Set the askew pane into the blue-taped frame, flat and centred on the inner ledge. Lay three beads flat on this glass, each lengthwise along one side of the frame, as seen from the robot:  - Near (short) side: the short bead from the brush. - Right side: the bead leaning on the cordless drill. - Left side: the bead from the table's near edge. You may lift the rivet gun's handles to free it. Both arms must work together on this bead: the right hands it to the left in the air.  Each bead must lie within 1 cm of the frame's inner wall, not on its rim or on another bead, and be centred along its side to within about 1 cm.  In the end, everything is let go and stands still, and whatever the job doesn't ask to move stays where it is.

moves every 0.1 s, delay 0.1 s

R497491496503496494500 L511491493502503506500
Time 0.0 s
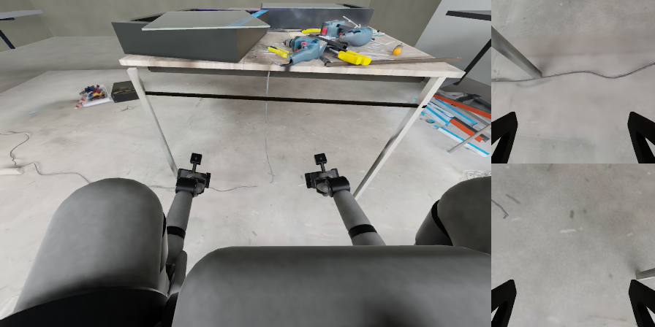C546 R587659383513566574597476504090e579605265 L443659381485565574597522500089e457606262

R494480492507491489500 L520482486505506512500
R492476489509489486493 L527480481505507515493
R494481485507490485493 L522485477504506516493
R492481485507490485492e510503474 L522483479505507516491e503507474
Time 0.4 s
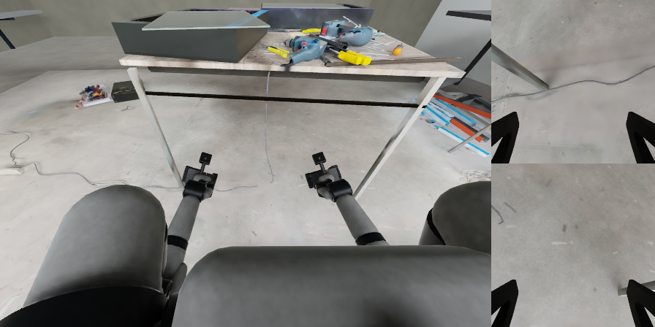C546 R585651380515556582590459512082e584605259 L454649376481556581592539494082e457608255

R492478487508489486500e508502475 L523481480505507516500e506507474
R490479487508489487494 L525484479504507514493
R491480487507489486500 L529483480505508514500
R489479487508489486494 L521480481505506516493
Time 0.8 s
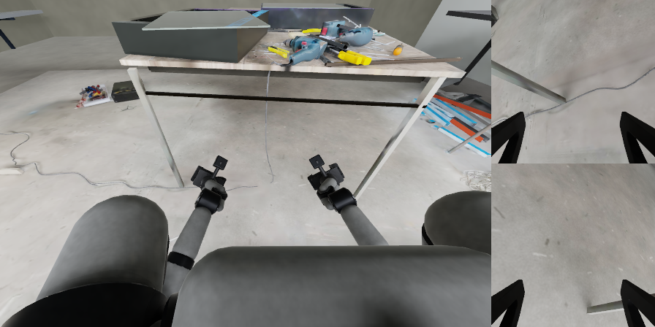C546 R583641376512543590578440518074e589605250 L465640369479545587581558490073e457609247

R491478487508489486500e512496480 L522480481505506516500e502502482
R491479487508489486493e510497479 L524479481506507516493e505503481
R491480486507489487500 L527483480504507514500
R493479487507489486494 L529483480504508514493
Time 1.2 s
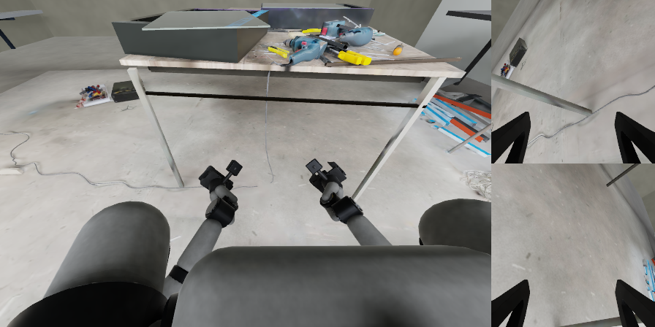C546 R579632371506530595562424520065e594603244 L476631362479533592565575488065e456609241

R492477488508489486500 L522479483506507516500e495498490
R492477488509490486494e510493484 L523478483506507516493e498499490
R492477487508490485500e508494483 L526481482504507515500
R491479486507490486493 L528482481504507515493
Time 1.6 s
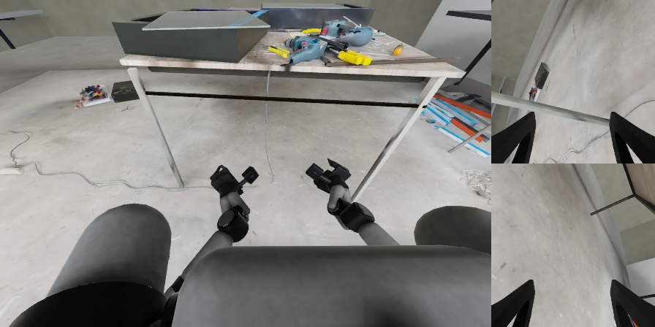C546 R577622367498517599543411516058e601599239 L486622354482521596546588489057e454608238

R489479486507489486500 L524481483505507516500e491495500
R490478487508489486494 L524475486506508516493e493495502
R491477487508489486500e509492487 L525479484505507515500
R490478487508489486494e506494486 L526480483505507515494
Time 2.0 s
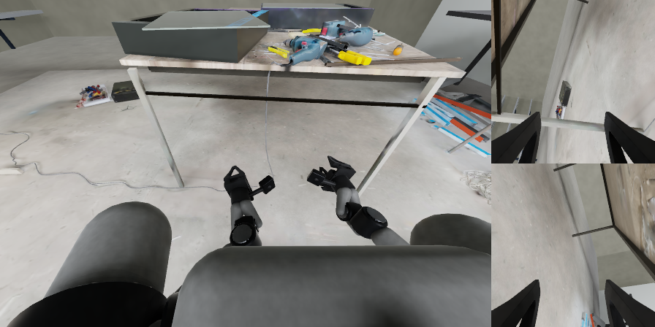C546 R575613363486507599522403510049e606594234 L497613347488511599526596493048e451605239

R489480486507489486500 L525478485506507516500
R488481486507489486493 L525480485505507517493
R490478487508489486500e507491490 L525480485505507516495
R491488491504493492500e501498491 L514488492503505510500
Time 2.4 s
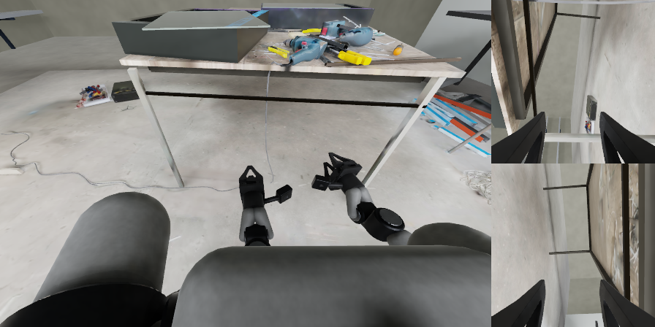C546 R572603358472500596502400500040e609591231 L509603340497501600504600499040e448602244

R495499495500498498500 L502497499501502504500
R496503497 L498503502
R497501498 L498503501
R497501499 L498503501
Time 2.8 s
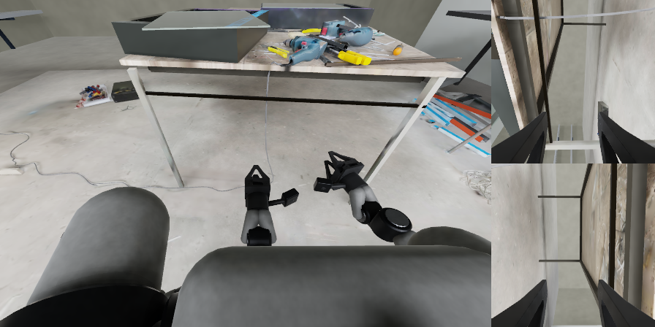C546 R571602357471499596500400499040e609590230 L510602340499500600501600500040e446601246

R498501499 L498503502
L499502501
L499502501
hold
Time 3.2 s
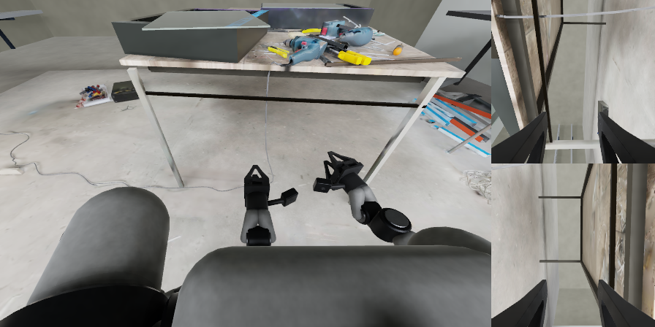C546 R571602357471499596500400499040e609590229 L509602340498500600501600500040e446600246

hold
R500494500e500493500 L500494500e501494500
R500487500e501486500 L500486500e501487500
R500481500e501480500 L500480500e501481500
R500478500e500478500 L500478500e501479500
R500477500e500477500 L500477500e501478500
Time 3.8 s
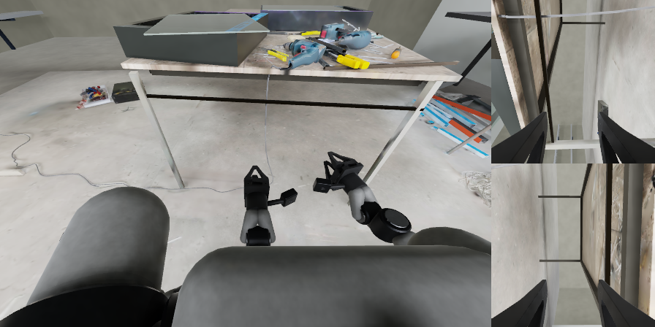C546 R573602358472500596500400500040e610590230 L511602342499501600501600499040e447601248

R500477500e500477500 L500476500e501478500
R500477500e501477500 L501476500e501478500
R500477500e501477500 L501477500e501478500
R500477500e500477500 L501477500e501478500
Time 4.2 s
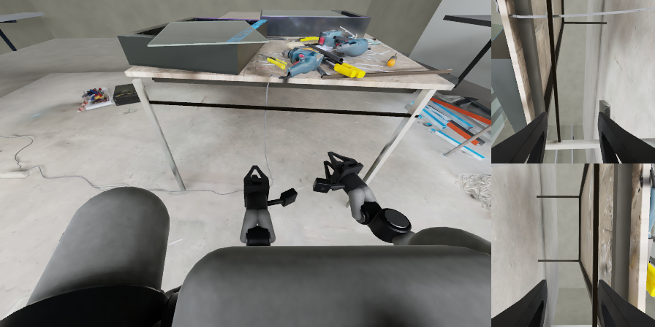C545 R570598357473500596500400500040e606586229 L508598342500501600501600499040e443596248

R500477500e500477500 L501477499e501478500
R500477500e501477500 L500476499e501478500
R500478500e500477500 L500476500e501478500
R500477500e500478500 L501477500e501478500
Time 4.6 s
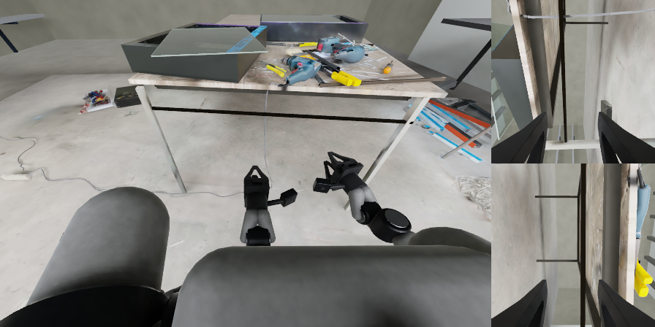C545 R572597357472500596500400500040e608585230 L510598341499501600501600499040e446596248

R500477500e500477500 L501476500e501478500
R500478500e501477500 L501476499e501479500
R499478500e501478500 L501476499e501479500
R500478500e500478500 L501477499e501479500
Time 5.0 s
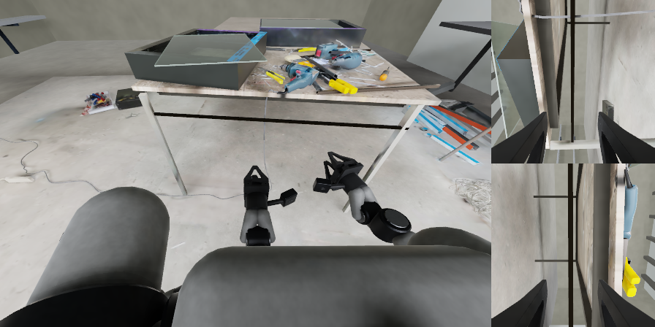C546 R569598356473500596500400500040e605586228 L507598340500501600501600499040e442596247

R500477500e500477500 L501477500e501478500
R500477500e500477500 L501476500e501478500
R500478500e500477500 L501475499e501478500
R500478500e501477500 L501476499e501478500
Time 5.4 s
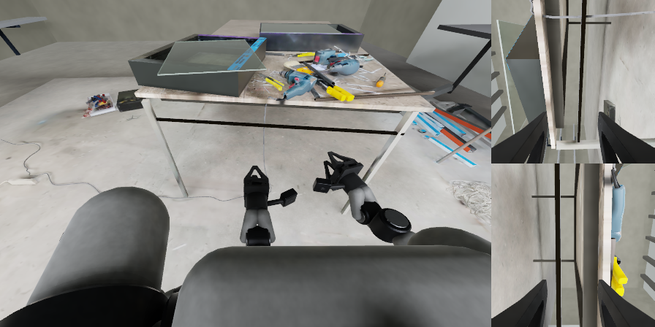C546 R571602357473500596500400500040e607590229 L509603342500501600501600499040e444601248

R500478500e501477500 L501476499e501478500
R500478500e500477500 L501476500e501478500
R500478500e500478500 L501476500e501478500
R500478500e501477500 L501476499e501479500
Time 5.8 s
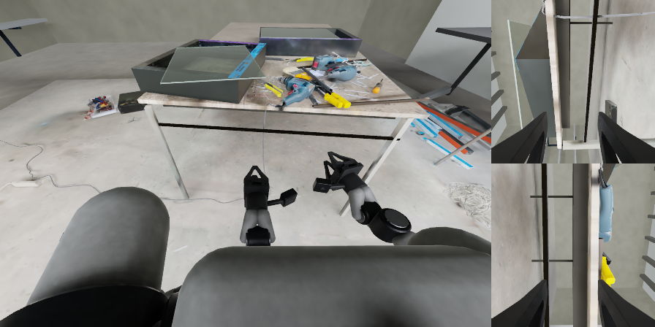C545 R566601359472500596500400500040e603589232 L504602344500501600501600499040e440600250

R500478500e501478500 L501476499e501479500
R500478500e500477500 L501476499e501478500
R500477500e500477500 L501476500e501478500
R500477500e500477500 L501475500e501478500
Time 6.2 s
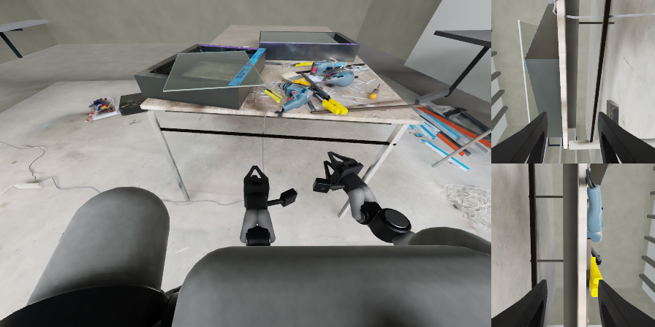C546 R569598354473500596500400500040e604586226 L507598339501501600501600499040e441596247

R500478500e501477501 L501476499e501478500
R500478500e501477501 L501476499e501478500
R500478500e500478500 L501476499e501479500
R500478500e500478500 L501476499e501479500
